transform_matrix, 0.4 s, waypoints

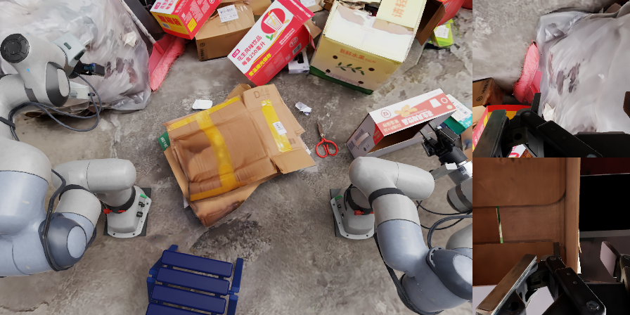R 226 -698 260, 91 42 -1, 3 -3 100, 50. L 352 530 407, 49 0 -87, 1 100 1, 87. Camera -302 19 1228, 38 0 -92, 1 -100 0
right matrix: -0.422 0.028 0.906 0.226 0.906 -0.030 0.423 -0.698 0.039 0.999 -0.012 0.260; gripper: 0.050
left matrix: -0.871 0.013 0.490 0.352 0.016 1.000 0.002 0.530 -0.490 0.010 -0.872 0.407; gripper: 0.087

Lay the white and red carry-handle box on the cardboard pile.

right matrix: -0.425 -0.006 0.905 0.262 0.905 -0.019 0.425 -0.677 0.015 1.000 0.013 0.263; gripper: 0.046
left gripper: 0.088
